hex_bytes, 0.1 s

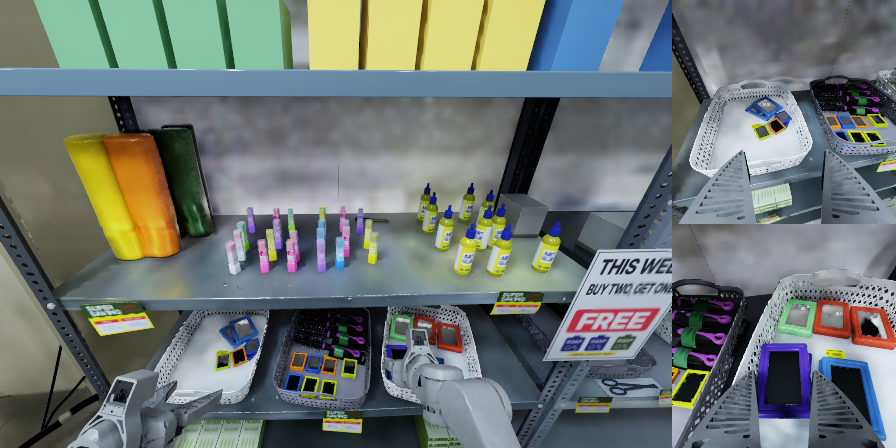R 190 700 514, 2 72 69, 100 2 -5, 73. L -305 593 363, 14 60 79, 99 0 -17, 99. Base. Camera 749, 0 45 89, 100 0 0

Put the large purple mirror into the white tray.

83484275A8858807887CA8008008008008008002A3800800800
